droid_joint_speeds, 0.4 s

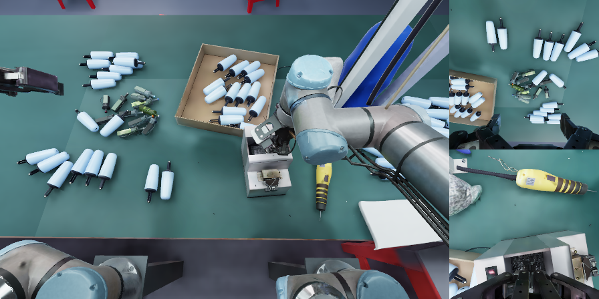R joints 95 -96 124 -118 -90 -80, 391 -154 140, 0 0 -100, -100 8 0, 4. L joints 71 -126 113 -104 -82 -16, 376 370 414, 48 -2 -88, 1 100 -2, 88. Camera 86 0 757, 43 1 -90, 1 -100 -1

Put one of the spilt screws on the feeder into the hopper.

[0.00, -0.02, -0.03, 0.05, 0.00, 0.00, 0.80, 0.00, 0.00, 0.00, 0.00, 0.00, 0.00, 0.00]
